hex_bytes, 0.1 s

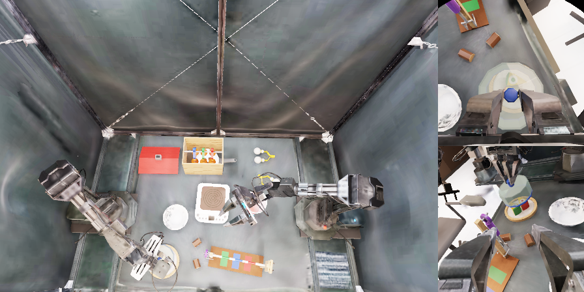R 37 1008 171, -85 24 -47, -38 34 86, 40. L -211 1093 30, 31 94 -13, -46 3 -89, 20. Camera 1233, 2 90 43, 100 -2 0

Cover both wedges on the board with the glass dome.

8008008008008008006AB7F38088287FA7F87FDEF3
